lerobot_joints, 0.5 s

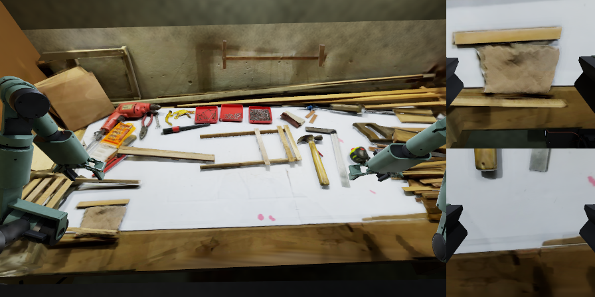R joints 115 -72 -64 -118 25 135 7, 493 -461 158, 24 0 -97, -5 -100 -2, 75. L joints 50 82 -88 -108 -31 142 -37, 499 444 169, -1 0 -100, 1 -100 0, 75. Torso joints 597. Base. Head 0 48. Camera 105 0 750, 66 0 -75, -1 -100 -1
{"right_j1.pos": 115.4, "right_j2.pos": -72.3, "right_j3.pos": -63.5, "right_j4.pos": -117.6, "right_j5.pos": 24.9, "right_j6.pos": 134.7, "right_j7.pos": 7.1, "right_grip.pos": 100, "left_j1.pos": 50.1, "left_j2.pos": 82.0, "left_j3.pos": -87.6, "left_j4.pos": -107.8, "left_j5.pos": -30.9, "left_j6.pos": 141.9, "left_j7.pos": -36.9, "left_grip.pos": 100, "t1.pos": 597.0, "forward.pos": 0.0, "left.pos": 0.0, "turn_left.pos": 0.0, "pan.pos": 0.0, "tilt.pos": 48.5}

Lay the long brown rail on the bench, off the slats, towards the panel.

{"right_j1.pos": 115.4, "right_j2.pos": -72.3, "right_j3.pos": -63.5, "right_j4.pos": -117.6, "right_j5.pos": 24.9, "right_j6.pos": 134.7, "right_j7.pos": 7.1, "right_grip.pos": 100, "left_j1.pos": 50.1, "left_j2.pos": 82.0, "left_j3.pos": -87.6, "left_j4.pos": -107.8, "left_j5.pos": -30.9, "left_j6.pos": 141.9, "left_j7.pos": -36.9, "left_grip.pos": 100, "t1.pos": 597.0, "forward.pos": 17.7, "left.pos": -17.0, "turn_left.pos": 0.0, "pan.pos": 0.0, "tilt.pos": 48.5}
